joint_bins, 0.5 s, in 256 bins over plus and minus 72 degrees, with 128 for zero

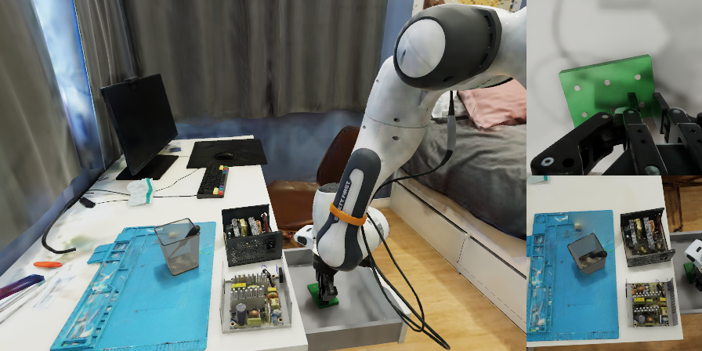R joints 0 46 3 -126 -15 172 -52, 499 48 -116, 0 0 -100, -94 35 0, 15. Camera -1 456 535, 83 -38 -40, -43 -90 -2

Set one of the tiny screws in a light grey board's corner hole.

128 127 128 128 128 128 128 0
